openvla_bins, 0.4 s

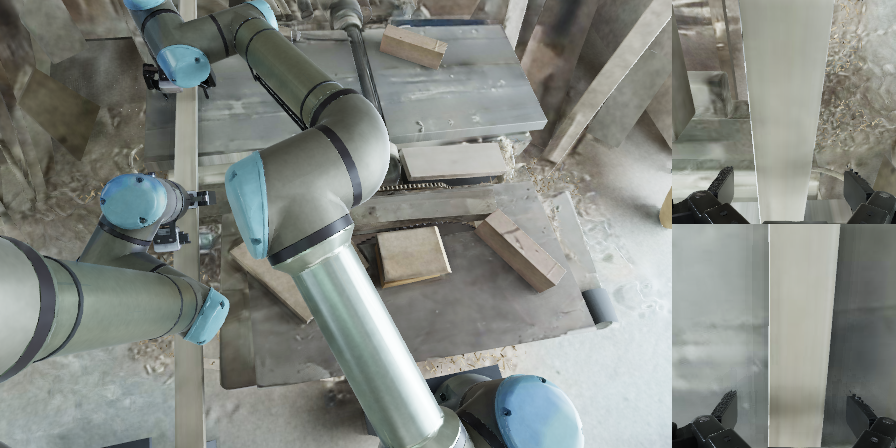R -359 -312 971, -12 27 95, -98 10 -15, 87. L -324 -48 844, -16 -6 98, -98 10 -16, 88. Camera 799, 10 -43 -90

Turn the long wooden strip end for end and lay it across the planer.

137 133 113 132 126 129 255 122 113 119 122 133 125 255
